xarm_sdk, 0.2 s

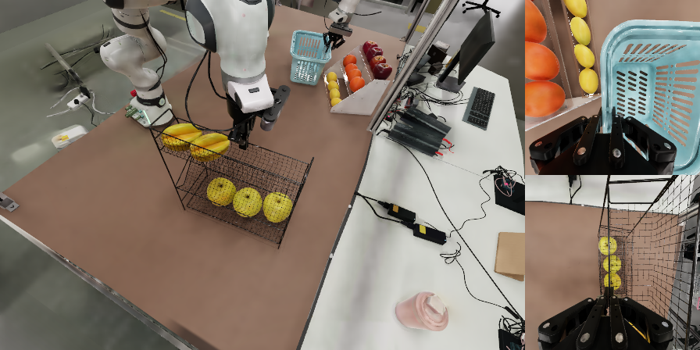R 634 -761 388, 1 1 -100, 12 -99 0, 5. L 575 315 168, -12 -4 -99, -94 -33 12, 21. Camera 862 -1146 877, -22 53 -82, 88 47 7
right.set_servo_cartesian([633.6, -760.9, 388.4, -179.7, -0.4, 6.9])
right.set_gripper_position(50)
left.set_servo_cartesian([574.8, 314.6, 167.8, 172.8, -0.2, -70.7])
left.set_gripper_position(202)

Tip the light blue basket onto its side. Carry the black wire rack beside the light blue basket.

right.set_servo_cartesian([627.3, -763.3, 387.4, -180.1, 0.1, 6.5])
right.set_gripper_position(0)
left.set_servo_cartesian([571.6, 317.2, 167.8, 172.8, -0.1, -70.2])
left.set_gripper_position(0)
